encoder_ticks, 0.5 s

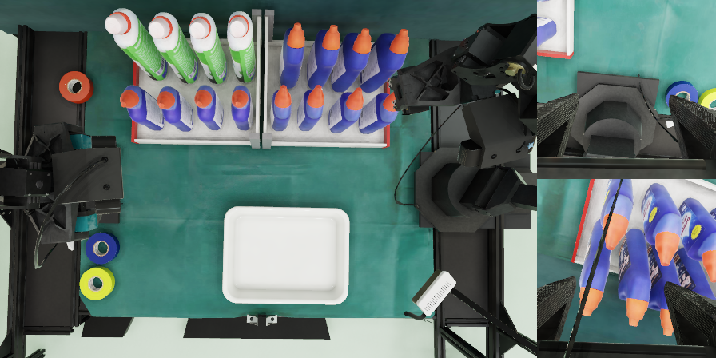R joints -32 -17 1 -3 103 -137, 151 -245 328, 8 2 -100, -25 97 0, 66. L joints -1 -30 11 1 100 -7, -1 251 325, 0 -15 -99, -99 -10 2, 67. Camera -4 0 854, 3 -2 -100, 1 -100 2
1689,1854,2057,2012,3220,491,66,2032,1705,2171,2054,3186,1969,67

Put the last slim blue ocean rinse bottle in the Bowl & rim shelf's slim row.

2016,1709,2174,2042,3186,611,67,2032,1705,2171,2054,3186,1969,67
